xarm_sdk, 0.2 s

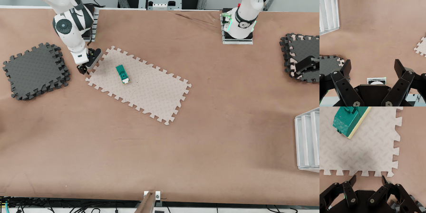R 282 -387 21, 0 1 -100, 89 -45 0, 88. L 549 547 442, -3 -1 -100, -4 -100 1, 88. Camera 872 45 1041, -32 -2 -95, -2 100 -1
right.set_servo_cartesian([282.5, -386.5, 21.4, -180.0, -0.4, 63.5])
right.set_gripper_position(849)
left.set_servo_cartesian([549.3, 546.7, 442.2, 179.5, 1.5, -2.4])
left.set_gripper_position(850)

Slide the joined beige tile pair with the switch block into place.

right.set_servo_cartesian([289.5, -389.2, 13.1, -180.2, 0.0, 63.1])
